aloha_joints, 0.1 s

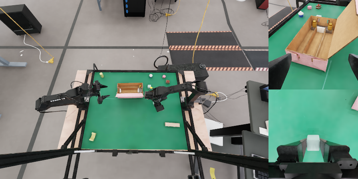R joints -3 97 60 -53 -1 157, 14 -176 45, -1 0 -100, 94 34 -1, 29. L joints 18 24 16 -16 -2 0, 79 225 154, 29 -86 -42, -95 -32 0, 79. Camera -302 -5 1027, 41 1 -91, 1 -100 -1
[0.313, 0.426, 0.276, -0.287, -0.028, 0.002, 0.99, -0.045, 1.697, 1.039, -0.920, -0.011, 2.741, 0.36]

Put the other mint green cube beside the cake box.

[0.313, 0.426, 0.276, -0.287, -0.028, 0.002, 0.99, -0.219, 1.815, 1.175, -0.936, -0.009, 2.790, 0.22]
